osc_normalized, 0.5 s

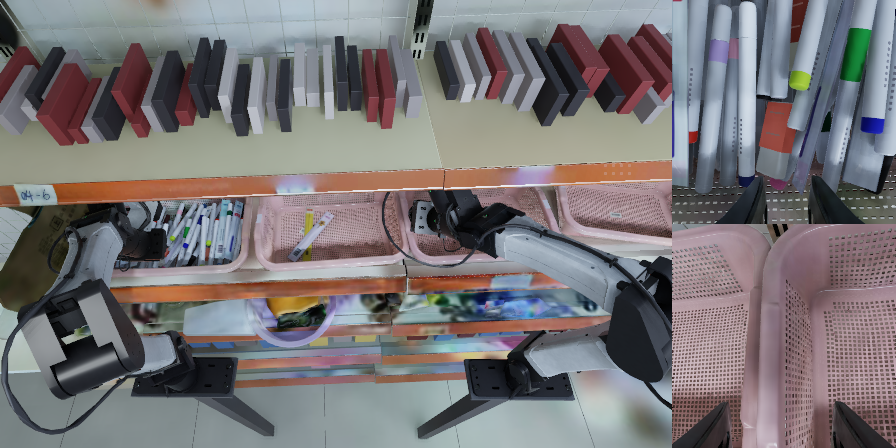R 321 -160 144, 65 21 -73, 8 -97 -22, 47. L 258 445 90, 38 3 -92, 3 -100 -2, 22. Camera -178 20 867, 55 1 -84, 1 -100 -1

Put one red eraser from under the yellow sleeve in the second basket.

[0.000, 0.000, 0.000, 0.000, 0.000, 0.000, 0.06, 0.029, 0.043, -0.102, -0.018, 0.088, 0.017, 0.54]
